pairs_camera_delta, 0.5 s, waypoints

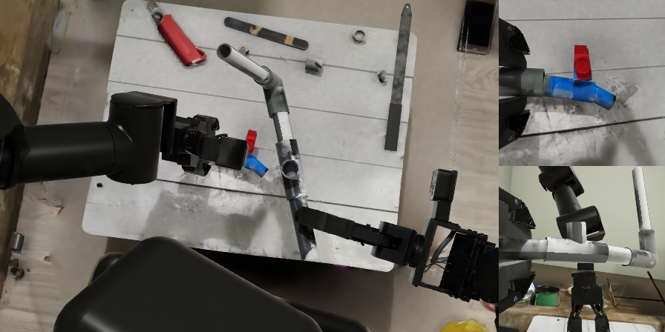R 81 73 1024, -95 -30 11, 10 7 99, 26. L -77 -37 1302, 26 5 97, -22 98 1, 35. Camera 1330, 0 -16 -99

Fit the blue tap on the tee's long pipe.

R: position x=+0 y=+0 z=+0 rotation rx=+0.0 ry=+0.1 rz=+0.1 grip=-26 | L: position x=-4 y=+100 z=-100 rotation rx=+16.1 ry=+17.4 rz=+20.3 grip=-35
